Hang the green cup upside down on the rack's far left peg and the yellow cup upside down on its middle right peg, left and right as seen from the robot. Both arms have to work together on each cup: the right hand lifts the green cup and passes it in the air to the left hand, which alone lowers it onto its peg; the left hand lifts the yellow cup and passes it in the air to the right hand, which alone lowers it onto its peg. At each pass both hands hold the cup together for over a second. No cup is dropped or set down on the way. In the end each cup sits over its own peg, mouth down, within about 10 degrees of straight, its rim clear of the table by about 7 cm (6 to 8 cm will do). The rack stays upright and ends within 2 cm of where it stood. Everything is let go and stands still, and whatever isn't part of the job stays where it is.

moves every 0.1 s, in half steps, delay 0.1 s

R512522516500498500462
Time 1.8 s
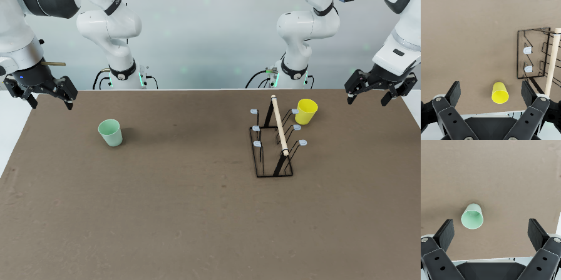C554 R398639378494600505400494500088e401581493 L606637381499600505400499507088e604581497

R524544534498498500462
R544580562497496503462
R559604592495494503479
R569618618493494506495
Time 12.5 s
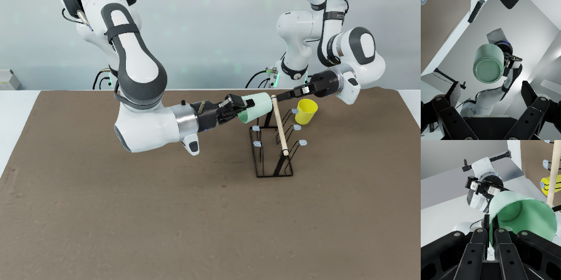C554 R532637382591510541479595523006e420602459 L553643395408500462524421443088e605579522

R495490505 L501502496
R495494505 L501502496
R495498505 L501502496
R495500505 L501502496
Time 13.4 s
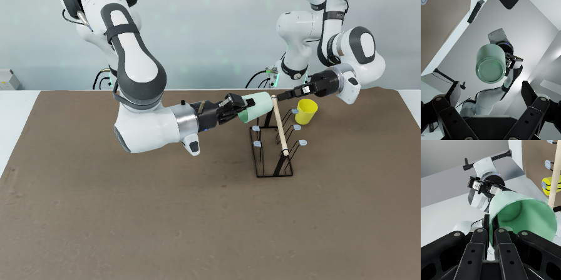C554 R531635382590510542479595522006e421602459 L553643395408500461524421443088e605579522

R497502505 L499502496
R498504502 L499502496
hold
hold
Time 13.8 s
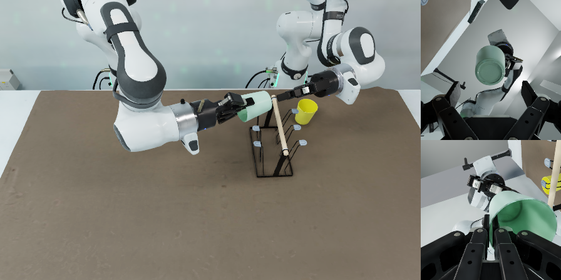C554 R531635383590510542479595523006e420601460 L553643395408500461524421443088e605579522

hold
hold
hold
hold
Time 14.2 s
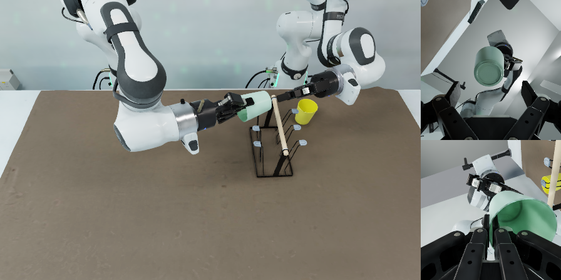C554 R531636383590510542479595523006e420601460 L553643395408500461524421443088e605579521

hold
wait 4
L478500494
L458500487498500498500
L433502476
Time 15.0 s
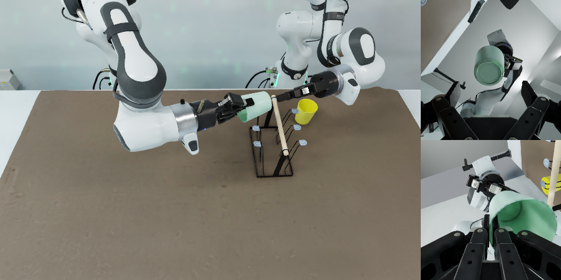C554 R531636383590510541479595523006e420601460 L552643395408500462524421443088e605579521

L415506465
L414510463
L422512464499496494500
L453510471499496496500
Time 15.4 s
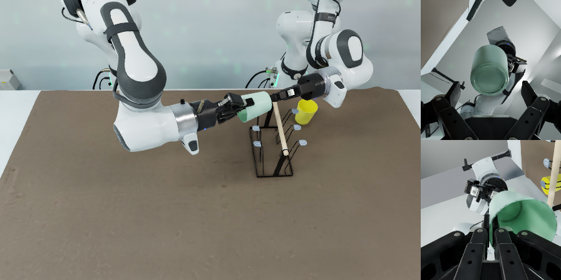C554 R531636383590510541479595523006e420601460 L541642392407499462524421443088e604579518

L477508480
L495506487
L502504489
L502502491
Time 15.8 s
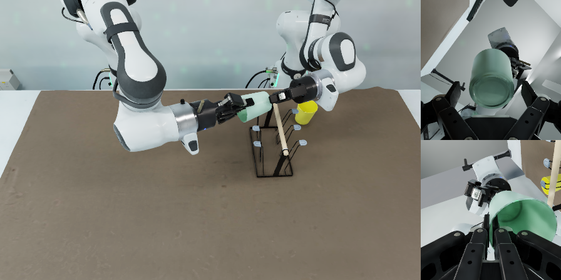C554 R531636383590510541479595523006e420601460 L536643389407499462524421443088e603579515

L501502496
L500502498498498498460
L500500500498498498460
L502500500500500498460
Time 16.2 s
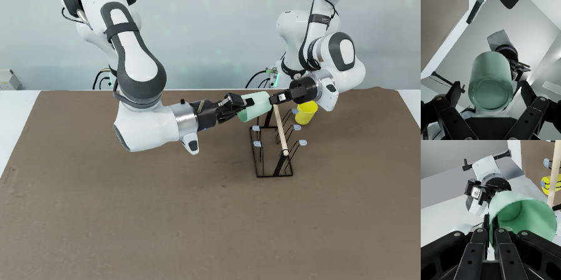C554 R531636383590510541479595523006e420601460 L536644388408500461524420444078e603579515

L502500502500500500460
L502500502500500500460
L502500502500500500460
L502500502500500500460
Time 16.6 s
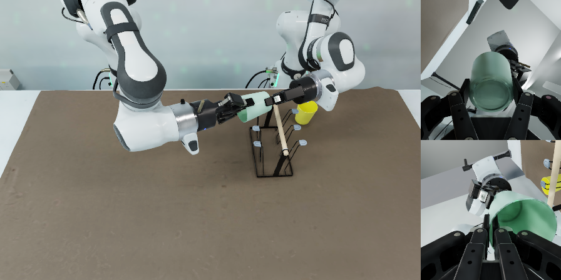C554 R531636383590510541479595523006e420601460 L536644388408500461523420445063e603579515

hold
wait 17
R498500500500500500527
R498500500500500500527
R498500500500500500527
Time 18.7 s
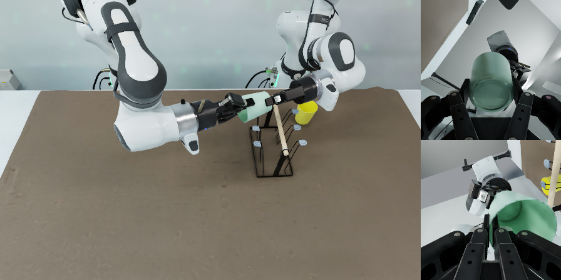C554 R531636383590510541479595523011e420601460 L536644388408500460524420445063e603579515

R498502500500500500515 L498498502
L495496503
R498502498 L495496503
R498502498 L495496503
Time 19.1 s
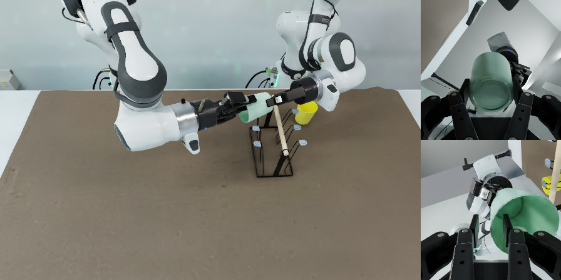C554 R531635383590510542479595523032e420601460 L537644388408500460524420445063e603579515

R498502498 L495496503
R498502498 L495496503
R498502498 L495496503
L497498503
hold
R480502492
R462502484
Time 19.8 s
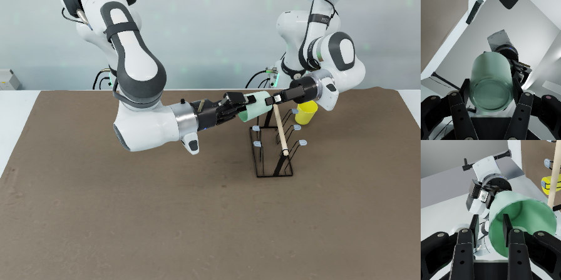C554 R531635383590511542478595523032e420601460 L536643389408500461524420445063e603579515

R432500472498502498500
R412498464493502495500
R419494466481502488500 L512504497506500489490
R433492474467502481500 L523506495511500475490
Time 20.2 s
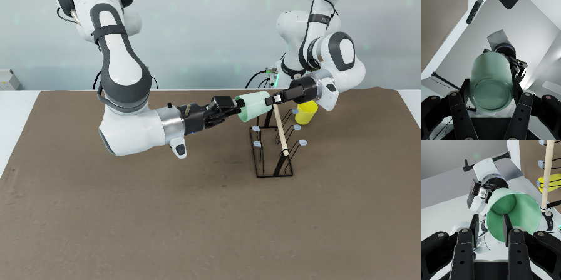C554 R521635379591510541479595522032e417601459 L536644389408500461523420445063e603579516

R453490482458504476540 L546506486521498456490
R465486489455504473540 L565498478526496443490
R468482493455506471540 L576492471529494436490
R468476495454506469540 L577494469530494432490
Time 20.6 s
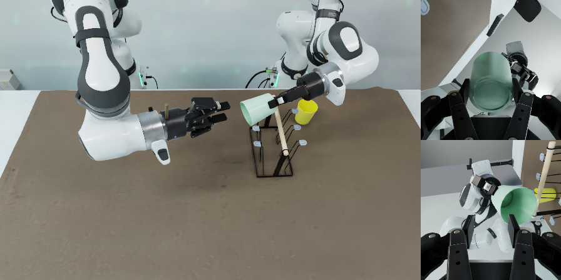C554 R513635374592509538489599503051e414601458 L542647389410525464503422437063e603579520

R466468495456508467529 L575502469530494432490
R466460495455508465516 L572510466530494432490
R468456495455510465500 L572516464530492432490
R468456495457510464500 L570522462530492432490
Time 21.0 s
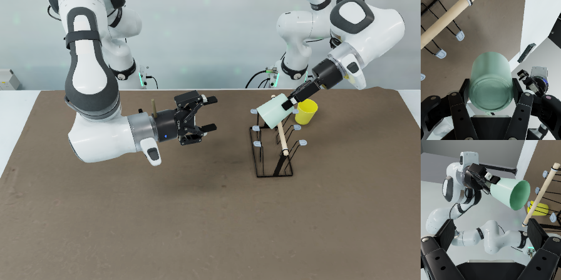C554 R508634372593505536502598480087e412601458 L554646388427562471476436427063e602579523

R468454493457510464500 L567528461533494434490
R466452493457510464500 L563536460535496435490
R472456496467510470500 L562544458535496435490
R479462498476508476500 L562550456537496435490
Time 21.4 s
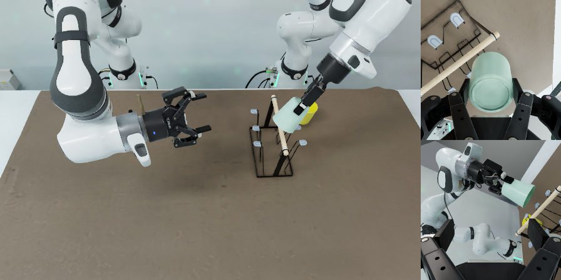C554 R502629369594499534516589457087e409600458 L566650386461590481456464418063e599579518

R490470502486508483500 L556554457535496437490
R499474504493506485500 L551554460534496441490
R501476506495506489500 L535544464528496457490
R502478508498506490500 L524534468520494471490
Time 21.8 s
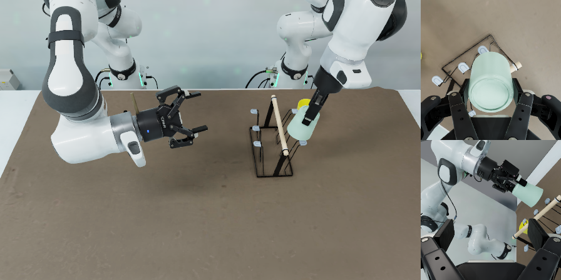C554 R501628369594498533518586453087e409600458 L574655384491599493449489415063e599579508

R501478506498506490500 L515524474514494487490
R501480506498506490500 L510514481509496494490
R501484506498506492500 L508510488507496496490
R501490506499504496500 L507508492507496496490
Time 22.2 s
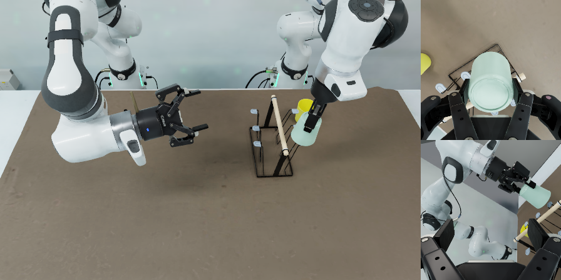C554 R501626369594495532521585452087e409599459 L575658381499600497449497414063e599581501

R500496502 L505510493506496499490
L502510491506496499490
R501502494 L502510489506496499490
R501504494 L502510489
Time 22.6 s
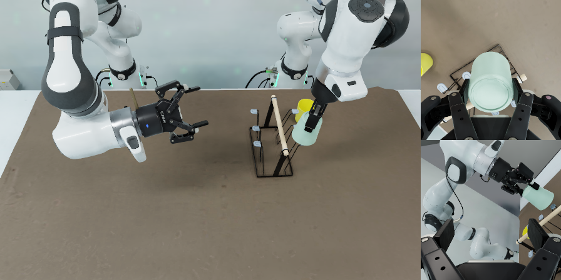C554 R501625371595494531521585451087e408598461 L576658382500600499449499414063e599581500

R501504494 L500506492
R501502496 L499502496
hold
L501496504
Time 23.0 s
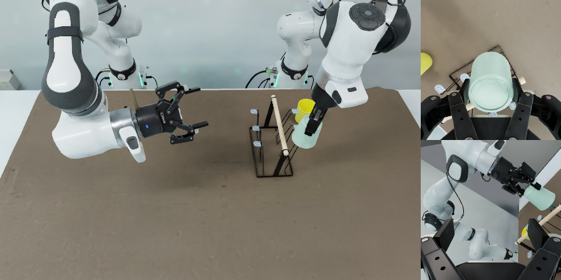C554 R501625370595494531521585451087e408598461 L576659380500600501450501413063e600581497

L501496506
L501498506
L501498506
L501498506
L501498506
L503498505
L503498505
L503500505
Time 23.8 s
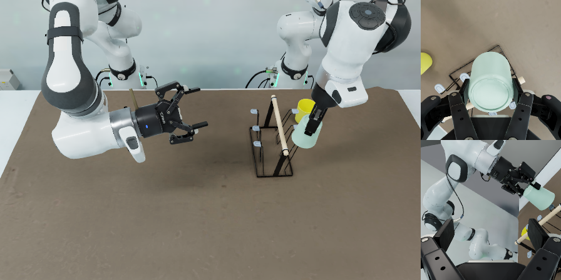C554 R501625370595494531521585451087e408598461 L576659380500600501450501413063e600581497

L503502503
L503502503
L501504504
hold
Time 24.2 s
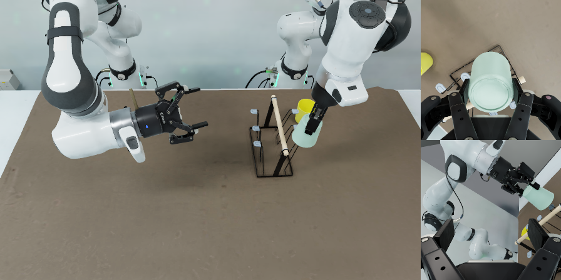C554 R501625370595494531521585451087e408598461 L576659380500600501450501413063e599581497

hold
hold
hold
hold
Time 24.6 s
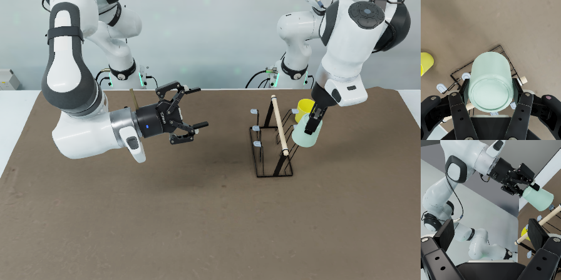C554 R501625370595495531521585451087e409598461 L576659381500600501450501413063e599581498

hold
hold
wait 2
L499512496
L499522496
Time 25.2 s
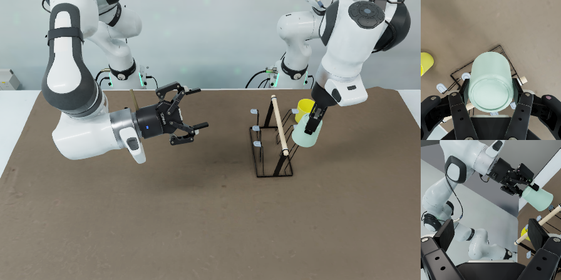C554 R501625370595494531521585451087e409598460 L576659381500600501450501413063e599581498

L500542498
L500556498
L500566498
L500570498
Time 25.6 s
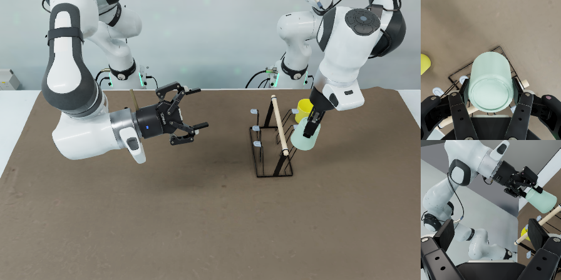C554 R501625370595494531521585451087e409598460 L576664381500600500450500413063e599581498

L497570497
L497572495
L496572493
L496574491
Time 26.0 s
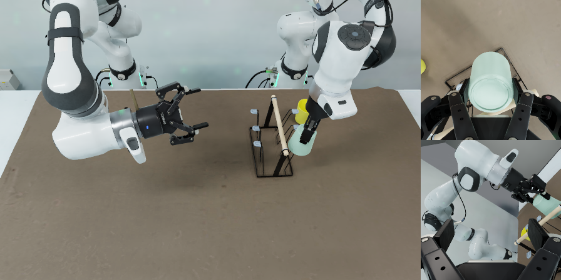C554 R501625370595494531521585451087e409598460 L577674382500600500450500413063e600581497

L494568489
L494564489
L492546492
L492530493
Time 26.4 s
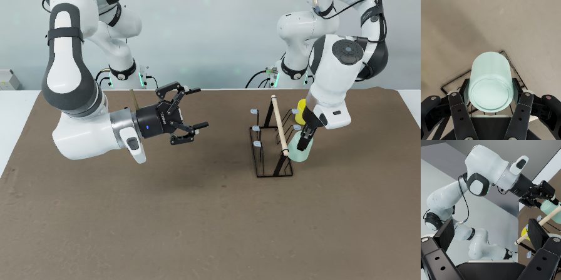C554 R501625370595494531521585451087e409598460 L577683382500600500450500413063e600582495

L493518497
L493512497
L493510497
L493508495
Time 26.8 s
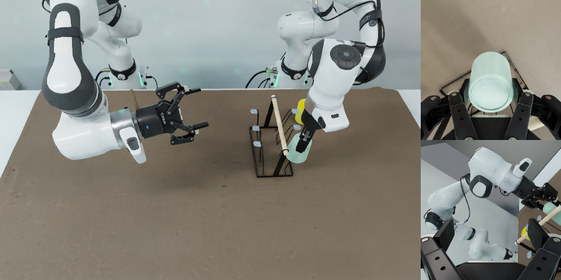C554 R501625370595494531521585451087e409598460 L577685382500600500450500413063e600582494

L493506495
L493504495
L492504493
L493504495
L495504495
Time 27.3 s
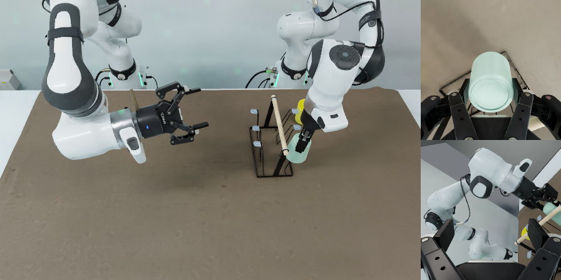C554 R501625370595494531521585451087e409598460 L577685383500600500450500413063e600582494

L499504494
L501504494
L501504494
L501502494
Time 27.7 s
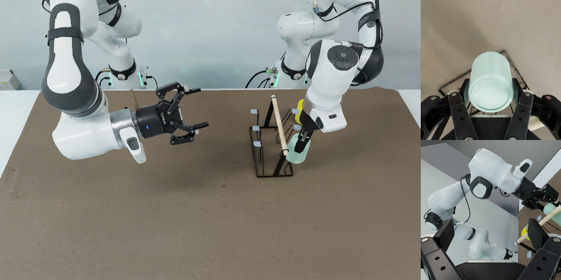C554 R501625370595494531521585451087e409598460 L576686383500600500450501413063e600582494

L499498496
L499496496
L499496496
hold
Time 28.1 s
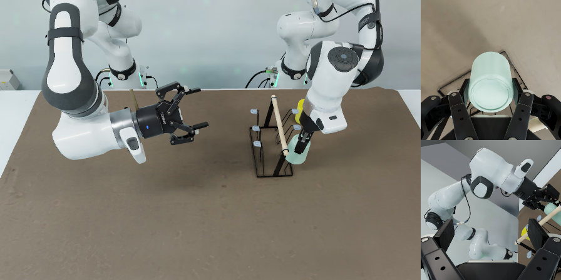C554 R501625370595494531521585451087e409598460 L576686382500600500450500413063e600582494

hold
hold
hold
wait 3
L500498502500500500514
